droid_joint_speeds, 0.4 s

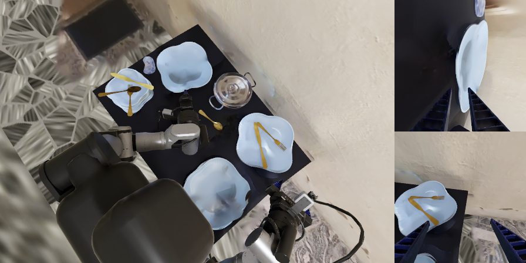R joints -10 -6 -7 -139 -15 88 -92, 433 -217 218, 80 14 -59, 14 -99 -4, 103. L joints -16 19 -30 -86 -42 87 -99, 404 373 38, 42 77 -48, 23 42 88, 30. Camera 164 -13 1098, 15 19 -97, 78 -62 0

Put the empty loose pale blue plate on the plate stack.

[0.00, 0.00, 0.00, 0.00, 0.00, 0.00, 0.00, 0.00, -0.03, 0.03, -0.04, 0.04, 0.03, 0.01, -0.04, 0.71]
